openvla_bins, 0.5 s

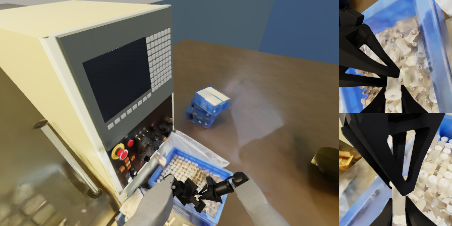R 153 411 828, -85 46 27, -6 -59 81, 15. L 126 399 818, 57 50 65, -60 79 -9, 19. Base. Camera 1049, -3 -76 -65

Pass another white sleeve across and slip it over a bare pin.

128 127 128 129 127 129 90 128 128 128 128 128 128 36 128 128 128
